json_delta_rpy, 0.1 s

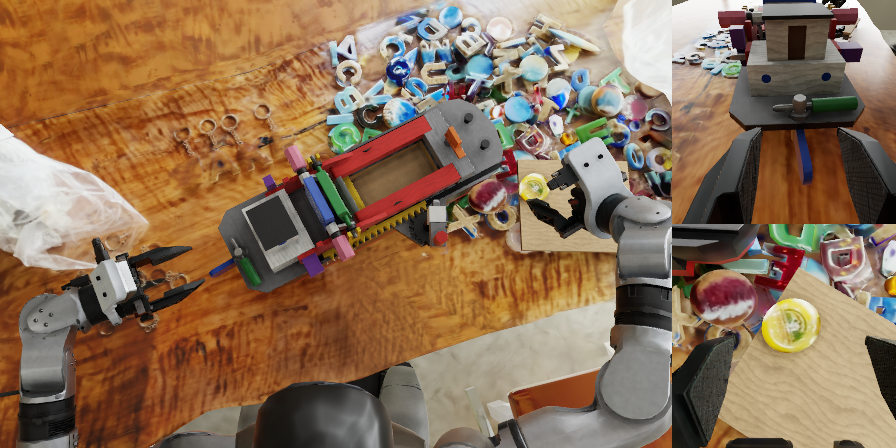R 354 -290 77, 50 31 -81, 53 -85 0, 72. L 226 187 106, 44 -87 -21, -89 -45 -2, 40. Camera 117 -2 846, 23 1 -97, 4 -100 0

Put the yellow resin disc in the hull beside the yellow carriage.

{"right": {"position": {"x": 0.5, "y": 1.2, "z": -2.8}, "grip": 0.79}}
